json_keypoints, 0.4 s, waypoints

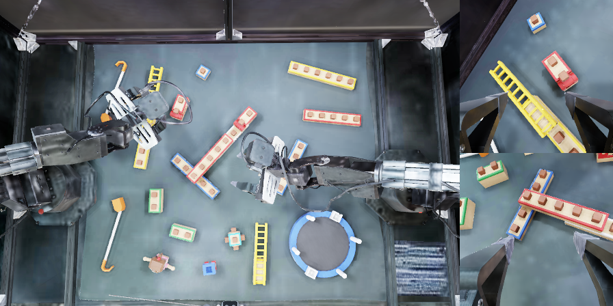R 43 -21 118, 6 79 -61, 95 -24 -22, 62. L 203 190 110, 55 -29 -78, -76 -56 -33, 62. Camera 0 -7 853, 11 1 -99, 0 -100 -1
{"right": {"points": [36.0, -115.5, 191.0, 4.2, -11.1, 126.5, 81.8, -30.7, 108.7]}, "left": {"points": [137.0, 224.7, 203.5, 171.9, 167.1, 96.0, 234.5, 212.6, 123.2]}}

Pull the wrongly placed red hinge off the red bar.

{"right": {"points": [57.9, -109.1, 201.3, 42.6, -1.9, 135.3, 113.9, -36.4, 113.8]}}
